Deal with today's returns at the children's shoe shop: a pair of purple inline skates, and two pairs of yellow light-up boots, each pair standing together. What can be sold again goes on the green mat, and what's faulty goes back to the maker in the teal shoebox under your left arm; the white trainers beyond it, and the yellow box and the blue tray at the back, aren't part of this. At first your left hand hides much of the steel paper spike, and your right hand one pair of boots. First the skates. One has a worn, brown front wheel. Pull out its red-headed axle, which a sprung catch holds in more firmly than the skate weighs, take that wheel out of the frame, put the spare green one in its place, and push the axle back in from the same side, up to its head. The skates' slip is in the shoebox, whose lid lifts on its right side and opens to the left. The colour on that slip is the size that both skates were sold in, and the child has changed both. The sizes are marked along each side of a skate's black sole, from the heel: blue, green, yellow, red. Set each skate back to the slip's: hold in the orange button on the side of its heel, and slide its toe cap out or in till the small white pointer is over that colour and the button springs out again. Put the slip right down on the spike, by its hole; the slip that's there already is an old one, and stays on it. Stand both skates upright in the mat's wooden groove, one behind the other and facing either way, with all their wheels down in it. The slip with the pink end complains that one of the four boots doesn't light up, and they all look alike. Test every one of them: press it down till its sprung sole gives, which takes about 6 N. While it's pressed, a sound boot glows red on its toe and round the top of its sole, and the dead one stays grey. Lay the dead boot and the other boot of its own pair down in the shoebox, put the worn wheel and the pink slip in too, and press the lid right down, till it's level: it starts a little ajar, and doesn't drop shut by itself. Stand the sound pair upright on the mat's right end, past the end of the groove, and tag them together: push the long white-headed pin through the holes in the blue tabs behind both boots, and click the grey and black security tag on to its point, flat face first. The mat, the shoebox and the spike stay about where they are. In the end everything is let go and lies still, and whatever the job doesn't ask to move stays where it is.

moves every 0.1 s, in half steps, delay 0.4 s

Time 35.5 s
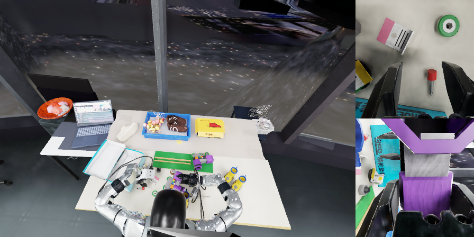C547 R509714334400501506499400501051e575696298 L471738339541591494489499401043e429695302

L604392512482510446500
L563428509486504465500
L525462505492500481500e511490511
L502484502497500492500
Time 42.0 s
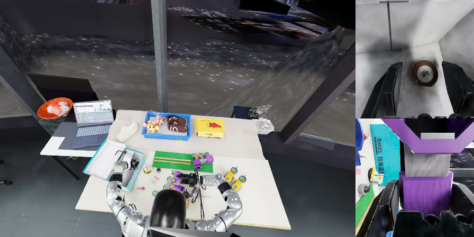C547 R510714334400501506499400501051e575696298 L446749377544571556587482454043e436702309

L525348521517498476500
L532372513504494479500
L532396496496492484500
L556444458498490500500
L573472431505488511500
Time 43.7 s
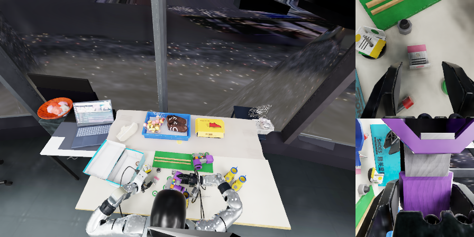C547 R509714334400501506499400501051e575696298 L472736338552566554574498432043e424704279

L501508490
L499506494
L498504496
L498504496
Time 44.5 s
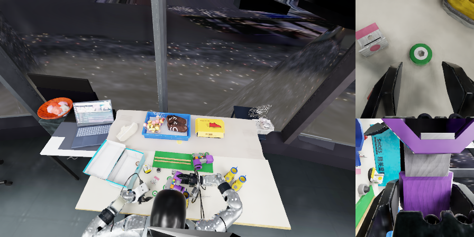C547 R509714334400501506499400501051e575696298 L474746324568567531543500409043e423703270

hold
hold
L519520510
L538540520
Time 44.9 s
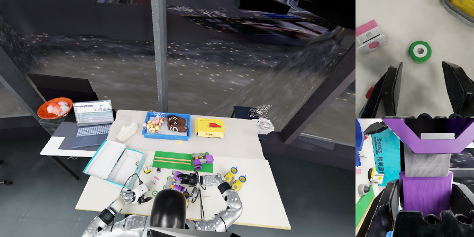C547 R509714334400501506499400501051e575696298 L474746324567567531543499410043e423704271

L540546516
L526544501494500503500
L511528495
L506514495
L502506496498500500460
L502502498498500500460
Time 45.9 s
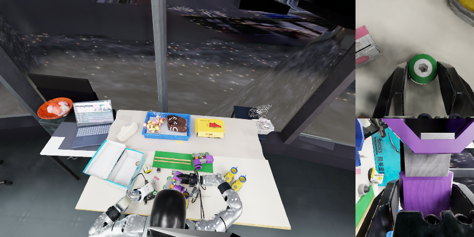C547 R509714334400501506499400501051e575696298 L481753327568566532543499410031e426710275

hold
hold
hold
L507466507498506500490
L514430515498512500490
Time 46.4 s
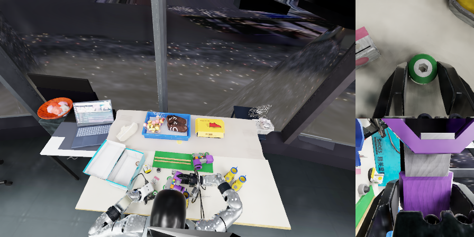C547 R509714334400501506499400501051e575696298 L481753327568566532542500409031e426709276

L534390530498528498490
L549376541496540496490
L554378550494552499490
L550392549488556501490
L546412551490564501490
L541426558496570502490
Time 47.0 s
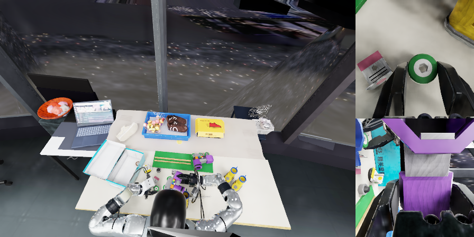C547 R509714334400501506499400501051e575696298 L484740332571566525532502405031e426705285

L535456542500554502490
L529474525502534504490
L515488508500514502490
L509486505504506500490e507482507
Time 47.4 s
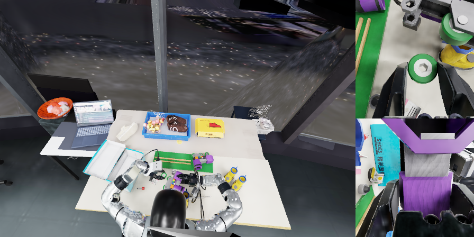C547 R509714334400501506499400501051e575696298 L496718342576565495494500400031e434697308

L502486504e498484500
L506484501506502495490
L508482501505502493490
L506480503505502493490
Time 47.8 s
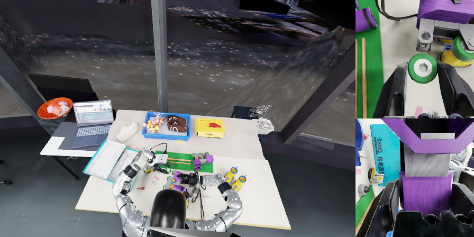C547 R509714334400501506499400501051e575696298 L500715346572566479475498403031e444694317

L504482504504502496490
L502486504
L502494502
hold
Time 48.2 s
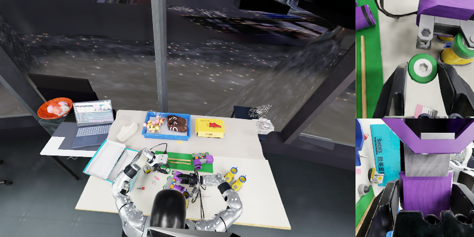C547 R509714334400501506499400501051e575696298 L500716346572567480474498403031e443693317

hold
hold
hold
L504498498
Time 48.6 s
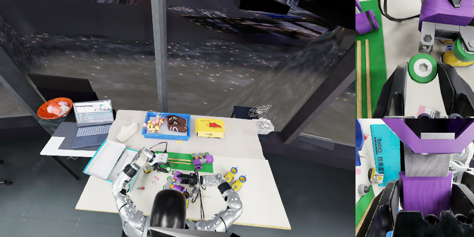C547 R509714334400501506499400501051e575696298 L501714347573566481474500403031e443692317

L509498495502498500490
L513498492
L513500492
L513502494e498484500
L515502492e498482502
L513502490
L513504490
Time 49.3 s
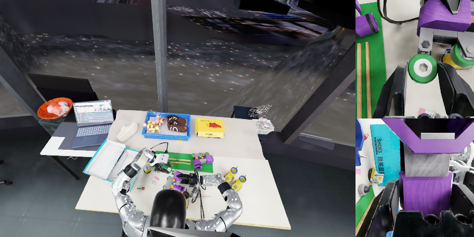C547 R509714334400501506499400501051e575696298 L502713346573566481474501403031e443692317

L513502494
L513502494
L515500492
L515500492
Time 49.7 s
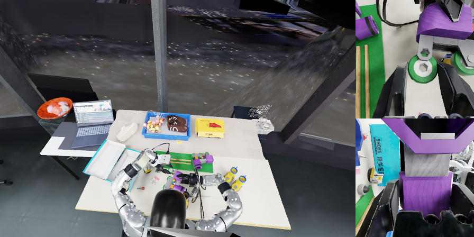C547 R509713334400501506499400501051e575696298 L504713345573566481475501403031e443690318

L513500492
L509500495e500488502
L504500498e498488500
L502502498500502500514
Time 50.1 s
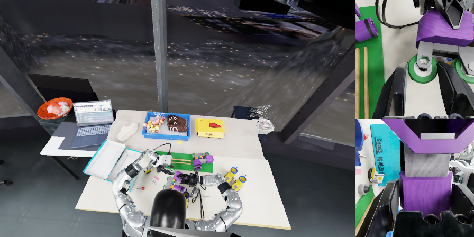C547 R509714334400501506499400501051e575696298 L507713344573566482475501403031e444690318

L500500500500502500512
L500500502500500500510
hold
hold
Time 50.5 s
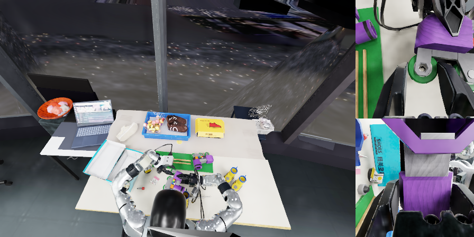C547 R509714334400501506499400501051e575696298 L508713343573566481474501403031e444689318

hold
hold
hold
hold
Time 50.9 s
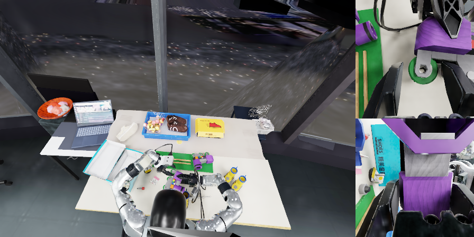C547 R509714334400501506499400501051e575696298 L508713343573566481474501403042e444689318

hold
L473498507
L447496514
L421522509503496510488
L411546500504494516488
L401578483505492526493
L400596471503492528500
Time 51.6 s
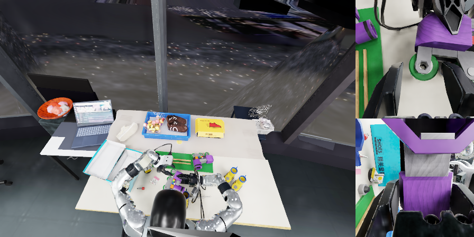C547 R509714334400501506499400501051e575696298 L506713344573566481474501403042e443689318

L395604465504492534500
L400602467506492536500
L406586470510488551500
L411574474509482565500
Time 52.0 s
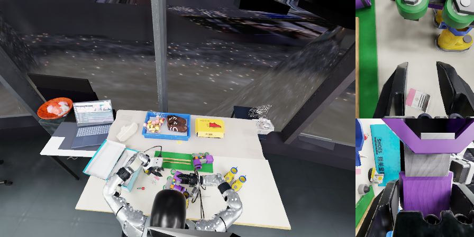C547 R509714334400501506499400501051e575696298 L490722343567573484479498402031e435689311

L415556475509476583500
L415548477511472593500
L438530485508478568500
L463520490504488536500
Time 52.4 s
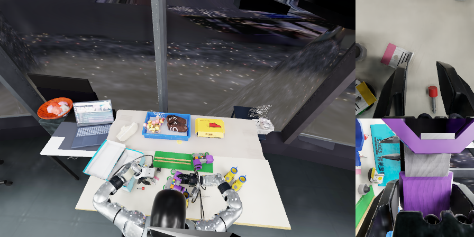C547 R509714334400501506499400501051e575696298 L473738337548587491487497401031e429689303

L477510495501494512500
L492506499
L494504499
L492504499
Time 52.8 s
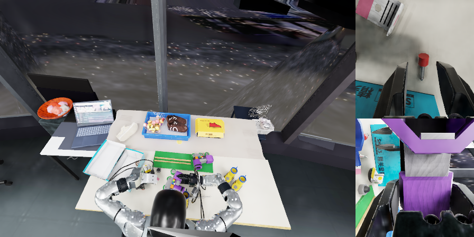C547 R509714334400501506499400501051e575696298 L462744335508600499499499400031e430687305

L494502499
L496502498
hold
hold
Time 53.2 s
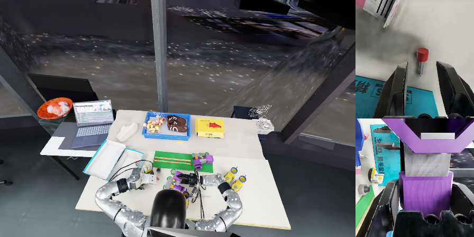C547 R509714334400501506499400501051e575696298 L461745334505600500500500400031e430688305

hold
hold
L502522500500504500500
L504544498500508500500
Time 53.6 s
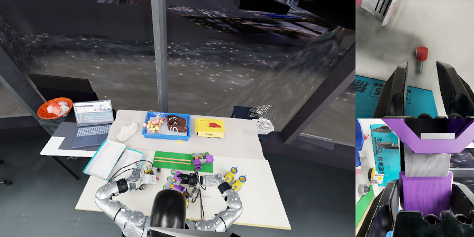C547 R509714334400501506499400501051e575696298 L461745334504600500500500400031e430688305

L506546499498508500500
L504532502
L504516504
L502506502
L504502502500502498469
L504500500500502498469
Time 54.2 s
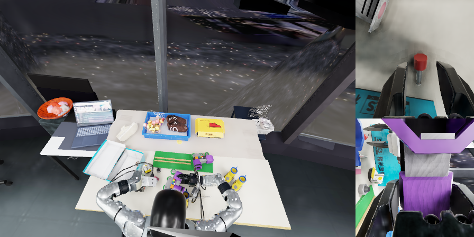C547 R509714334400501506499400501051e575696298 L461751333504600499497499400031e431691305

L502500500500500498483
L502500500500500498487
L502500500500500498487
L502500500500500498487
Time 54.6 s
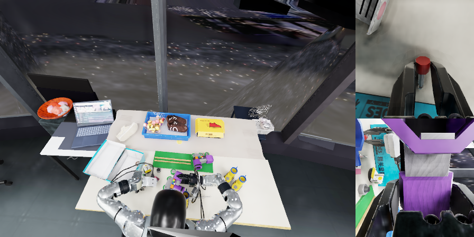C547 R509714334400501506499400501051e575696298 L461753334503600499497499400015e431691306

hold
hold
hold
hold
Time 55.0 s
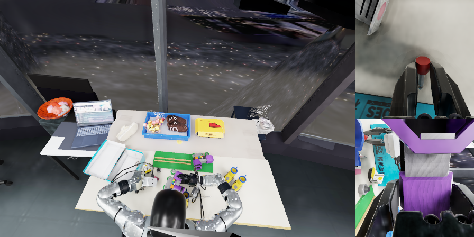C547 R509714334400501506499400501051e575696298 L461753334504600499496499400014e431691306

L512468503497496492490
L525438505494494483490
L558408514488488461490
L585398519483484441490
L595390524483486423490
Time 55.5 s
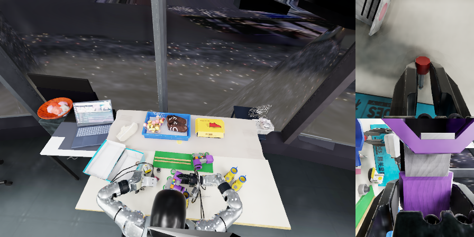C547 R509714334400501506499400501051e575696298 L461752334505600499497500400014e431691306

L595382525488490415490
L584374529500498407490
L572368528507502403490
L564364529515504400490
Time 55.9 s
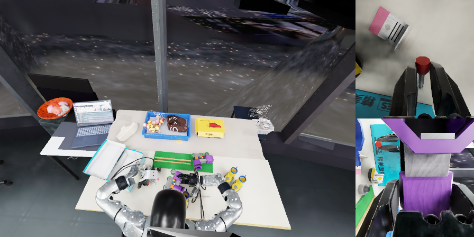C547 R509714334400501506499400501051e575696298 L471739336528596494503493400014e431688306

L562358529519506397490
L565366525518504405490
L567378521516504412490
L577416507511500434490
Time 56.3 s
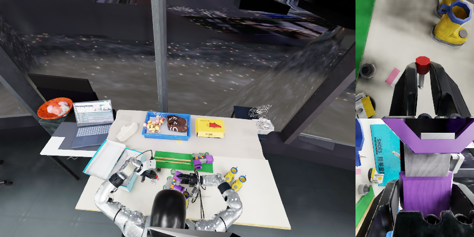C547 R509714334400501506499400501051e575696298 L484720340573568493501488401014e430689304

L586446498509498451490
L561472491505500475490
L529482491503502488490
L506490495
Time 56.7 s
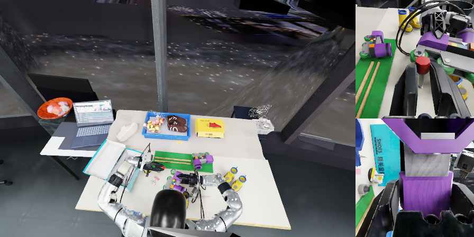C547 R509714334400501506499400501051e575696298 L495702345597522495496497400014e431696305

L505492493
L505492493
L505492493
L504494496
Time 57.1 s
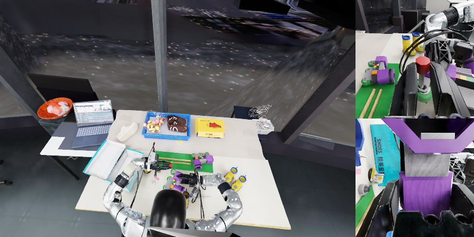C547 R509714334400501506499400501051e575696298 L504698345600507497497500400014e434701307

L502494498
L502496498
hold
hold
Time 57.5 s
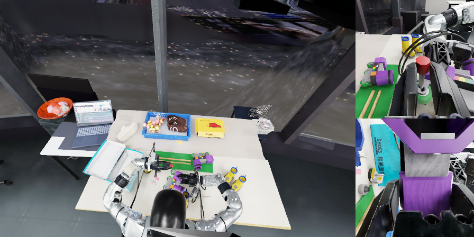C547 R509714334400501506499400501051e575696298 L504697345600506497497500400014e434701307

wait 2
L504504500
L508510497
L508512497
L506518497
L506520499498500502490
L506518499
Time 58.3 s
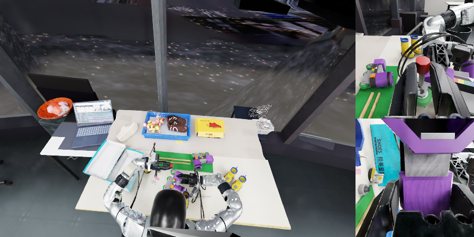C547 R509714334400501506499400501051e575696298 L505696344600505496496500400014e434701307

L502518502
L500518504
L498522504
L498524502
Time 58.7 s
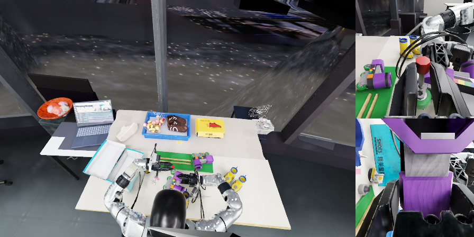C547 R509714334400501506499400501051e575696298 L506698343600505495495499400014e435702307

L498520502
L500520502
L498522502
L498522502
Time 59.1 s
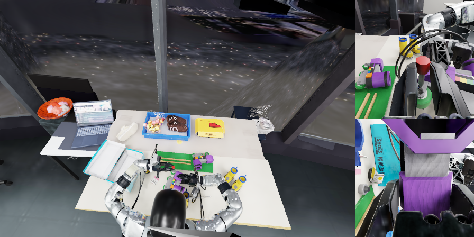C547 R509714334400501506499400501051e575696298 L507700344600505495495499400014e435703307

L500526500
L500526500
L498522502
L498524500
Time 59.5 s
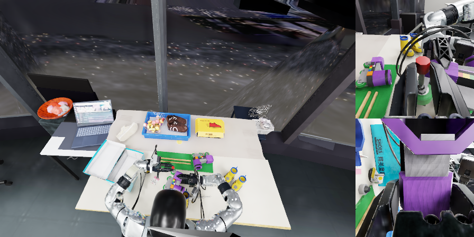C547 R509714334400501506499400501051e575696298 L507702344600504496496499400014e435704307

L498530500
L500528500
L498522502
L498524502498500504490
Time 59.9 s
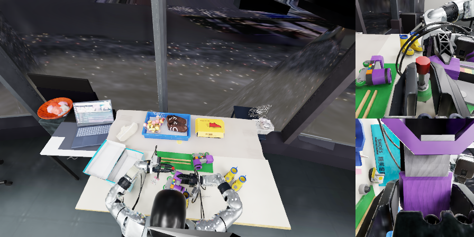C547 R510714334400501506499400501051e575696298 L507704344600504496496500400014e436705306

L498524502
L498526502
L496528500496498504490
L496530500497498506490
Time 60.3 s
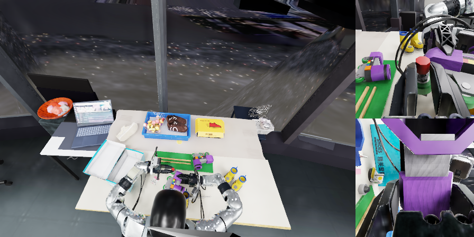C547 R510714334400501506499400501051e575696298 L507707344600505496496499400014e436707306

R500496500 L496532500495498507490
R500494500 L496536502495498509490
R500494500 L496538502493496509490
R500496500 L496532502495496509490
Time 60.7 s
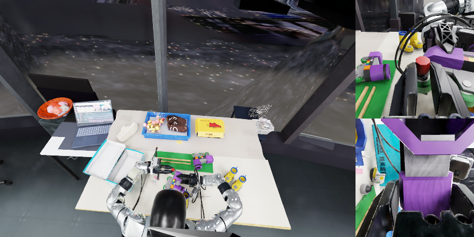C547 R510714334400502506498400501051e575696298 L507708344600504495495500400014e437707306

R500496500 L496530500495496509490
R498494500 L496528500495498509490
R498494500 L496528500495498509490
R498494500 L496528500493498509490
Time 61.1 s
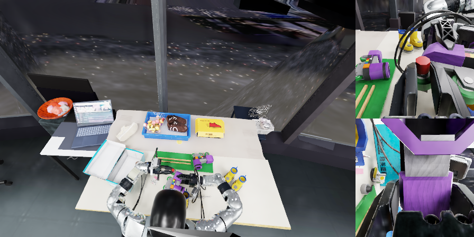C547 R510714334400502506498400501051e575696298 L507710344600504495495499400014e437708306

R500494500 L496528500493498509490
R500494500 L496528500493498509490
R498494500 L496526500493498509490
R498496500 L498508500496498504490
R500496500 L500490500500500500490
L500492500500500500517
L500500500498500500517
R498506498 L498506500498498502513
R500516500499500492490 L498506500
R500514500499500492490 L498506500
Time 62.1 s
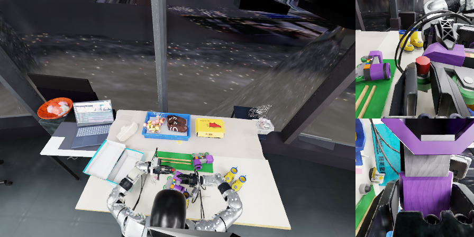C547 R510713334400500506500400501051e575696298 L507709344600504495495500400015e437708306

R502514502497500494490 L498506498
R502512500 L498506498
R502510500 L474502501
R502506500 L450500504
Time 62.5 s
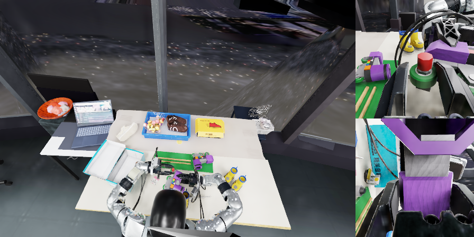C547 R509712334400499505501400500051e575696298 L507708344600504495495500400029e437708306

R502504500 L445498512502500502500
R502504500 L456498519506500501500
R549514523499532488490 L496510537515502510540
R598526547495564476490 L528522553527502521540
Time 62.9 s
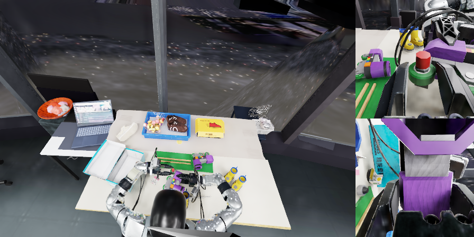C547 R509713334400500506500400501051e575696298 L505710344600506496496499400029e436707305

R630524566495588472490 L548534553542500536527
R625512571498588478490 L548544547554496546507
R609512570488582479490 L545540539566494551500
R592514566478578482490 L548536535570496552500
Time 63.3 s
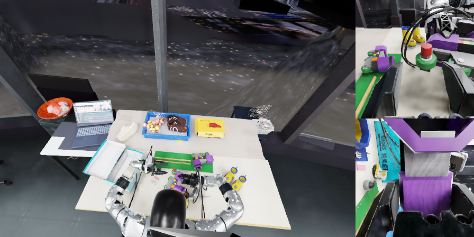C547 R515716336401507515493400503051e577695295 L500709348600508495495505400053e436706306

R546512555453564495490 L532524519548500535500
R511516545432554506490 L517512506524502517500
R480514536417544515490 L504506502506500503500
R469516530410542520490 L504500500
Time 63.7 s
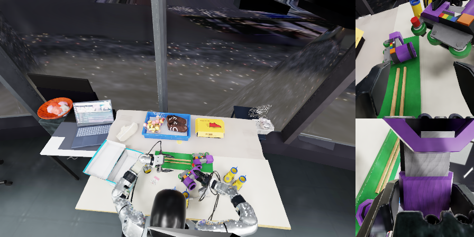C547 R537721347424525560480403516051e584687281 L508715356594534504491534406069e442703313

R467518526406542521490
R469518526406542521490e461516583
R486512516437528513490e472514555
R507504509470518505490
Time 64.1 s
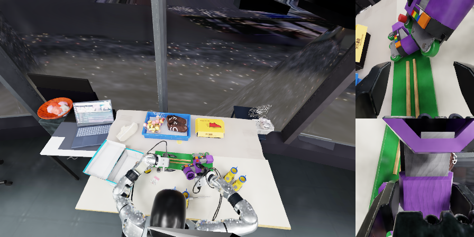C547 R539723355444549567493417555051e583686284 L511717358589544510487547413069e443702315

R515492504496508500490
R503490506
R500490504
R500490504
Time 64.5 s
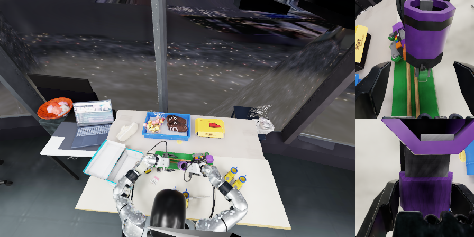C547 R532727358449572548514452587051e578688296 L511717358590543510487547413069e443702315

R500492504
R500496502
hold
hold
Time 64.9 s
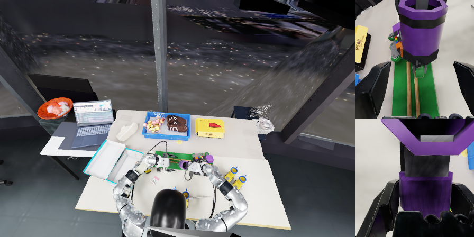C547 R534726359450572548516453587051e578688296 L511717358590543510487547413069e443702315

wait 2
L525510505500502500500
L547522511
L552528514498502502500
L540528514
L525520511
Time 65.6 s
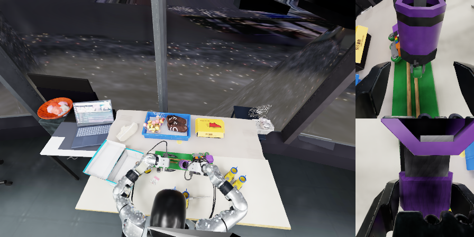C547 R533726359450572549516453586051e578688296 L512717358590543510487547413069e444702315

L519516508
L509508505
L504504504
L500500502502500500460
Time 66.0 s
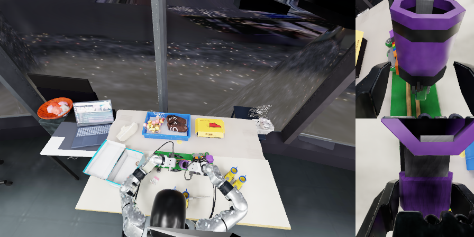C547 R533726359450572549516453586051e578688296 L521721359590543508485547413069e451704318

L500500502502500500460
L500498500500500500460
L500498500500500500460
L500498500500500500460
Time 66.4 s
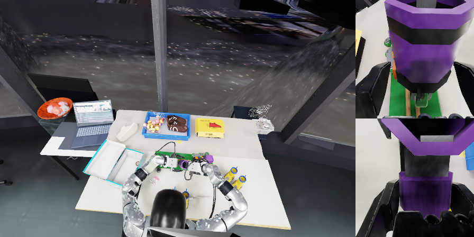C547 R533726359450572549516453587051e578688296 L522723360590544508485547413063e452705319

L500500500500500500460
hold
hold
hold
